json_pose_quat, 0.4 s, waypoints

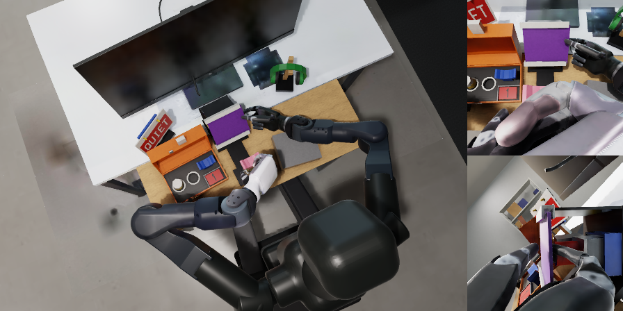R 535 -37 119, 30 94 16, 68 -10 -73, 15, tips 15 98 169, 16 131 184, 0 92 117, -19 97 120, -36 104 117. L 330 20 291, 59 1 -81, 1 -100 -1, 82, tips -8 73 167, -6 168 175, 10 97 113, 24 100 112, 41 104 109. Camera 177 167 1456, 18 -8 -98, -44 -90 0
{"right": {"position": [0.535, -0.037, 0.119], "rotation": [0.658, -0.635, -0.136, -0.382], "gripper": 0.015, "thumb": [0.015, 0.098, 0.169], "index": [0.016, 0.131, 0.184], "middle": [0.000, 0.092, 0.117], "ring": [-0.019, 0.097, 0.120], "little": [-0.036, 0.104, 0.117]}, "left": {"position": [0.330, 0.020, 0.291], "rotation": [0.006, -0.951, -0.005, -0.309], "gripper": 0.082, "thumb": [-0.008, 0.073, 0.167], "index": [-0.006, 0.168, 0.175], "middle": [0.010, 0.097, 0.113], "ring": [0.024, 0.100, 0.112], "little": [0.041, 0.104, 0.109]}}

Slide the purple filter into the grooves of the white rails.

{"right": {"position": [0.536, -0.054, 0.117], "rotation": [0.653, -0.642, -0.131, -0.381], "gripper": 0.022, "index": [0.016, 0.131, 0.183]}, "left": {"rotation": [0.006, -0.951, -0.005, -0.310], "gripper": 0.086, "thumb": [-0.008, 0.074, 0.167], "index": [-0.006, 0.167, 0.175]}}
